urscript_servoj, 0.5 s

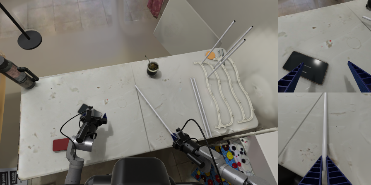R joints 1 -84 46 -116 9 6 -25, 290 -285 77, 57 42 -71, 59 -81 -1, 11. L joints 4 16 -5 -118 12 53 85, 428 220 114, 78 -12 -62, -13 -99 3, 103. Camera 153 4 1216, 36 -6 -93, -1 -100 5
servoj([0.0135, -1.4590, 0.8081, -2.0168, 0.1571, 0.1038, -0.4370]) # right
rq_move(227) # right
servoj([0.0715, 0.2714, -0.0850, -2.0567, 0.2112, 0.9180, 1.4832]) # left
rq_move(0) # left

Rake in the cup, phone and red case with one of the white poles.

servoj([0.1634, -1.5512, 0.5892, -1.6931, 0.1225, -0.2144, -0.3142]) # right
rq_move(255) # right
servoj([0.0115, 0.2984, -0.1019, -2.0419, 0.1461, 1.0243, 1.3422]) # left
